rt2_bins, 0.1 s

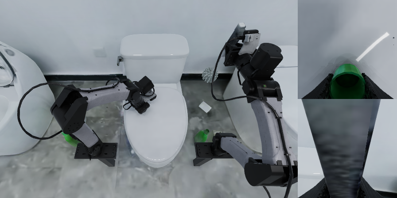R 322 -293 802, 99 12 -12, 12 -99 0, 26. L 209 73 465, 14 -18 -97, -75 -66 1, 34. Camera -195 38 1228, 52 0 -85, 0 -100 0

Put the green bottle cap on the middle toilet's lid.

0 128 128 128 128 128 129 255 128 128 128 128 128 128 255
